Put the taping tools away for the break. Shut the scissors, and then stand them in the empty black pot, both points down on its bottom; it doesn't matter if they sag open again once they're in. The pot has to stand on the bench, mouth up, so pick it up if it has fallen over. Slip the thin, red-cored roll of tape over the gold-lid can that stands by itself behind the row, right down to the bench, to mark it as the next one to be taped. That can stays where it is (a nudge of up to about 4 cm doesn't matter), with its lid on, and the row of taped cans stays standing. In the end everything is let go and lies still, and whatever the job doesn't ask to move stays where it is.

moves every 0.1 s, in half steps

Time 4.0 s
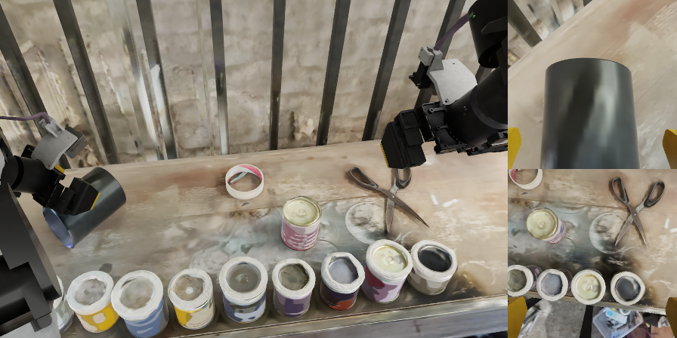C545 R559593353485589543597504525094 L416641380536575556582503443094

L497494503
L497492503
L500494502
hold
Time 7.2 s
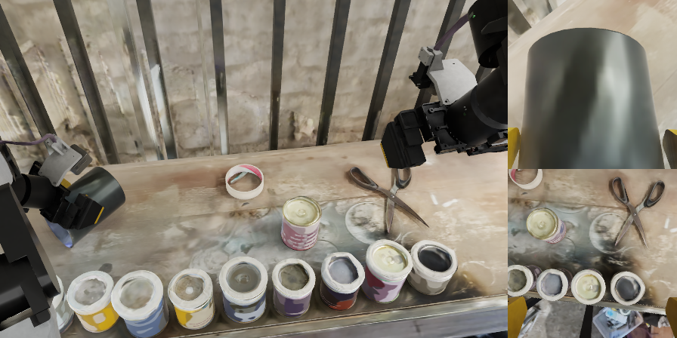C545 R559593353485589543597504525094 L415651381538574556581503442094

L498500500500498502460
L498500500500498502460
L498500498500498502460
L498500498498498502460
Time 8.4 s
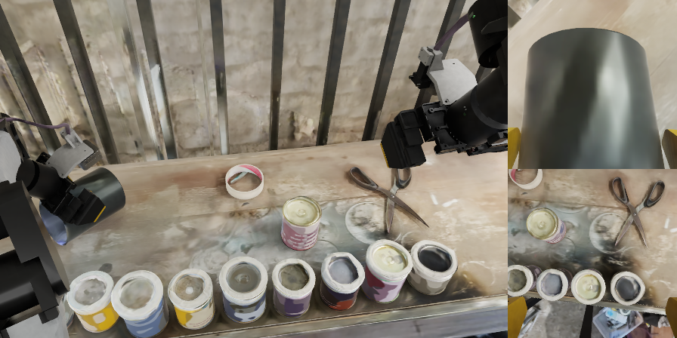C545 R559593353485589543597504525094 L418648379529585545577507436094

L548416517502528548490
L542414513501526549490
L539412509501524551490
L541414509501524551490
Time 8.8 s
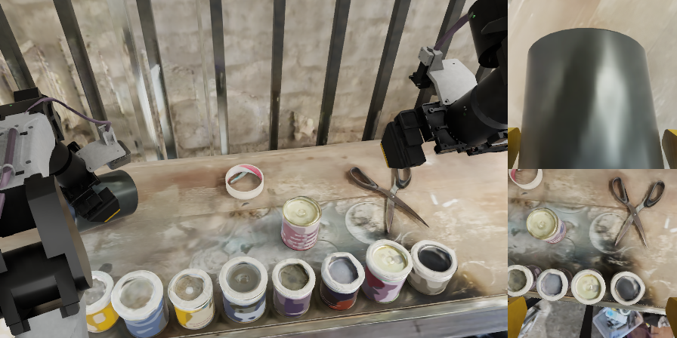C545 R559593353485589543597504525094 L424647380517592535566515426094

L539418507499524551490
L538420506499524549490
L536422506499524549490
L536424506499524549490
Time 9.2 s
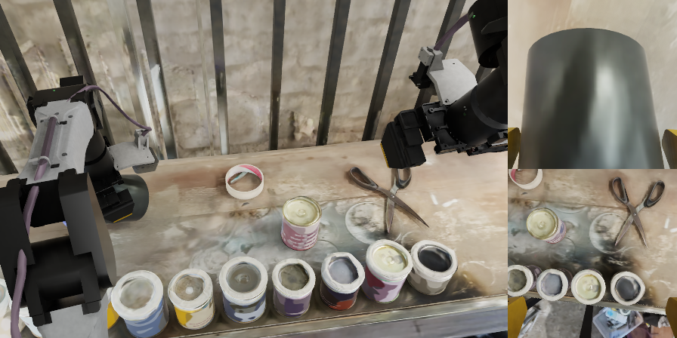C545 R559593353485589543597504525094 L432645379497597523549522416093

L536426506499524549490
L536428506499524549490
L533432507499524549490
L533434507497524549490
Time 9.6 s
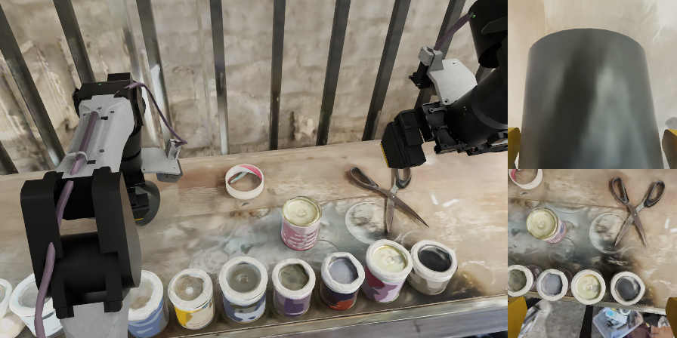C545 R559593353485589543597504525094 L439645379478596516531523408093

L534444505496522548490
L534454505494522548490
L534472501490524547490
L536488496484524546490
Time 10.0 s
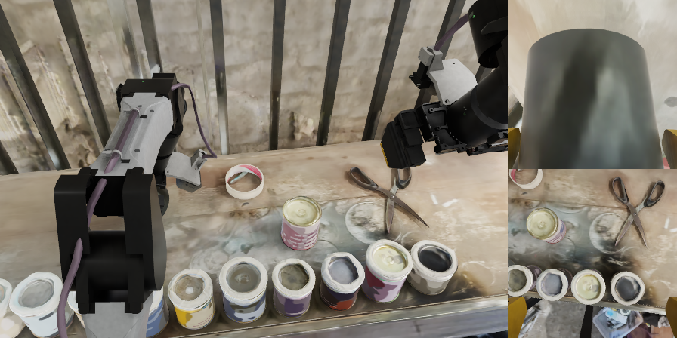C545 R559593353485589543597504525094 L445642379459590515514522403093

L534500493481524547490
L534506493481522547490
L534506493481522547490
L534504495481522549490
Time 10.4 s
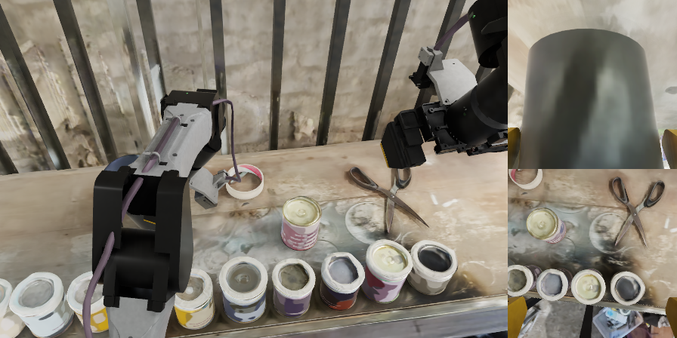C545 R559593353485589543597504525094 L452645378442580512497513401093

L528508496484520544490
L521510498489516539490
L513502499494512529490
L506500501497508522490
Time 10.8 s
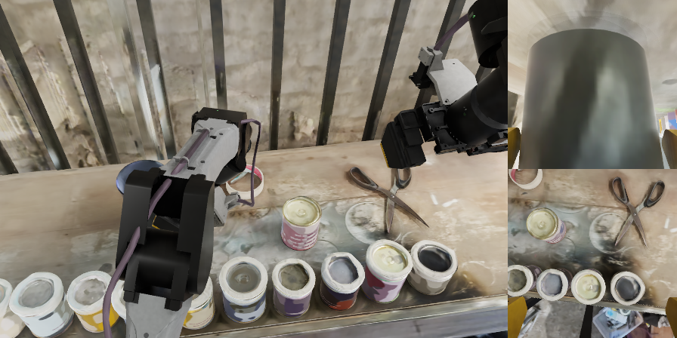C545 R559593353485589543597504525094 L456649377430571511488503401093

L503500503499506514490
L505502503500506510490
L507506504500504508490
L509506504501504506490
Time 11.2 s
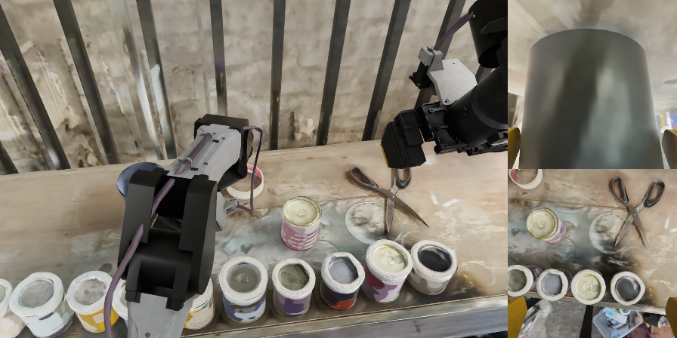C545 R559593353485589543597504525094 L455651377428569511487502401093

L511504505501504506490
L512502503501504504490
L512500503501504504490
L510500502
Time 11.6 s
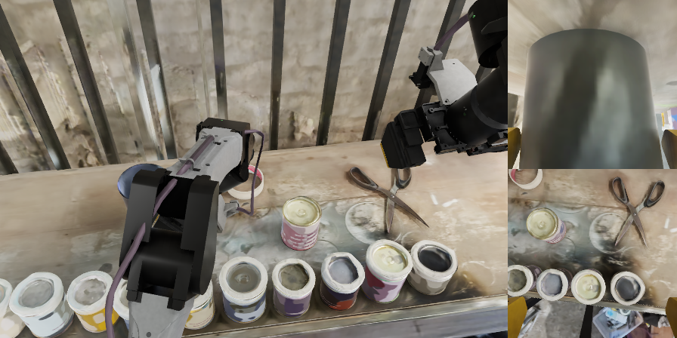C545 R559593353485589543597504525094 L455652377427567512486502401093

L512498503
L512498503
L512498503
L512498503
L512498503
L510498502
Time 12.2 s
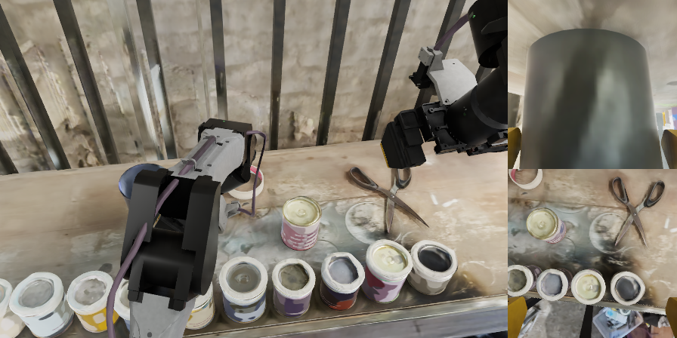C545 R559593353485589543597504525094 L456652377426567512485502401093

L506498501
hold
hold
hold
L500498502500500500514
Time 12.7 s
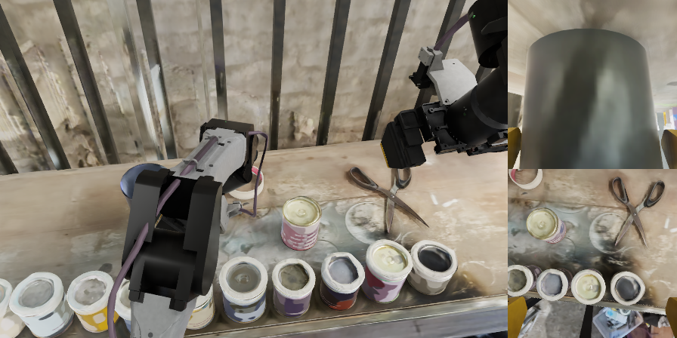C545 R559593353485589543597504525094 L457652377426567513485502401093

hold
hold
hold
hold
hold
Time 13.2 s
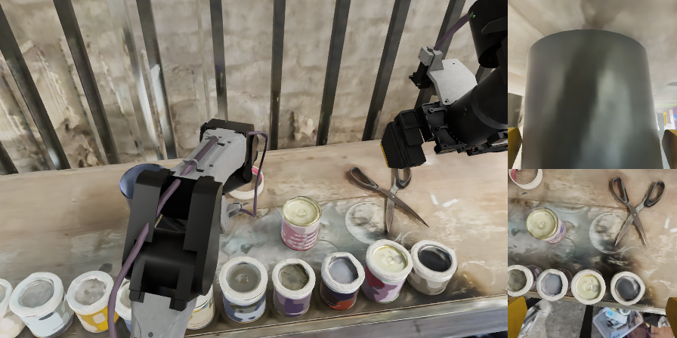C545 R559593353485589543597504525094 L457652377426567513485502401094

L506486510506500499500
L511476515511500498500
L520472511509500498500
L526470502
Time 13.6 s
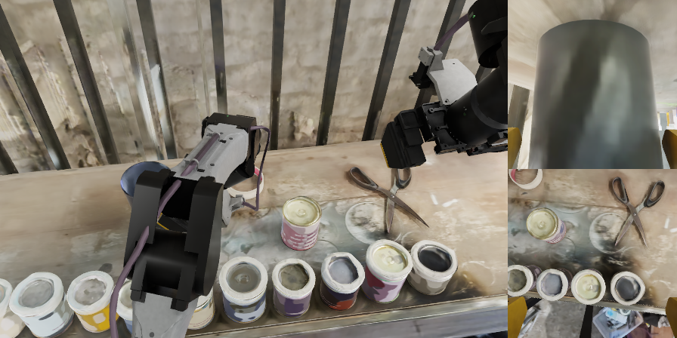C545 R559593353485589543597504525094 L459648379427567515484505401094

L534460495
L537452492505498497500
L530442492507498497500
L525434491507500497500
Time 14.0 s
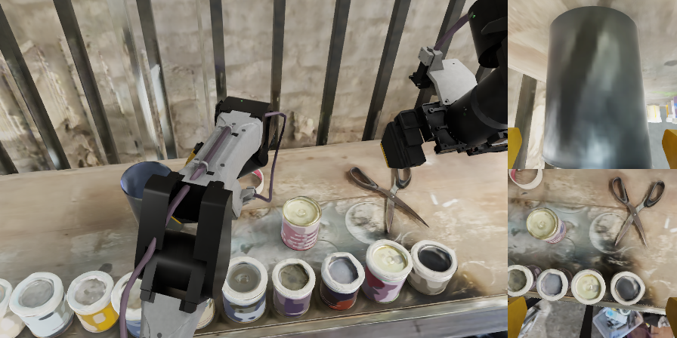C545 R559593353485589543597504525094 L464640377427567516482504402094

L512448492
L504462493504500499500
L499476494
L499480494
